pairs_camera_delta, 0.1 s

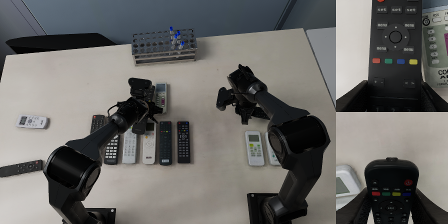R 296 -5 879, 36 43 82, 24 -90 37, 42. L -92 -15 917, 8 1 100, 99 15 -8, 48. Camera 886, -4 -40 -92

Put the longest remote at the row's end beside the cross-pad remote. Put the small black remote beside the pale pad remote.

R: position x=-36 y=+22 z=-13 rotation rx=+5.7 ry=+6.5 rz=+22.6 grip=-16 | L: position x=-68 y=+21 z=-16 rotation rx=+1.6 ry=+1.0 rz=+0.1 grip=-15
